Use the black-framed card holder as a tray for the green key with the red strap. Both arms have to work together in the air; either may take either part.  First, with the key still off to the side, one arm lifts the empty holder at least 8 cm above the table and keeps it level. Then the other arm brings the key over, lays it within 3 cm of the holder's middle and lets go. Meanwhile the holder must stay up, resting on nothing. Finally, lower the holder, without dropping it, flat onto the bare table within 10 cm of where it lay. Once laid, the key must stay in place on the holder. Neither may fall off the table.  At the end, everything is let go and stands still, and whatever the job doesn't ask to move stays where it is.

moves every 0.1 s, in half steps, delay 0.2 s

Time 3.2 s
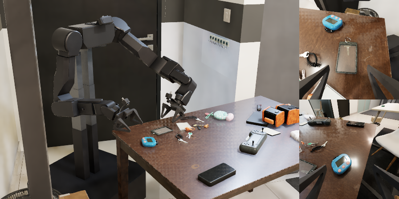C521 R480683641578538450445502417099e374679698 L519692683444569454436500577081e523633768

L510516502508512492500
L508504496504506496500
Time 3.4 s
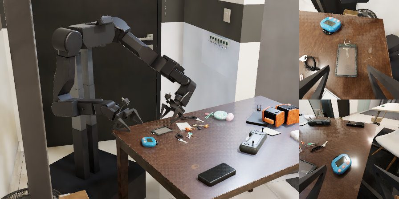C521 R480683641578538450445502417099e374679698 L518693684442569456439499580081e524629765

L504502496
L506500498
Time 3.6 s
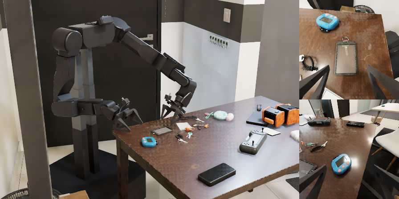C521 R480683641578538450445502417099e374679698 L518694683442570458441499581081e524627762

L506498496
L504496494
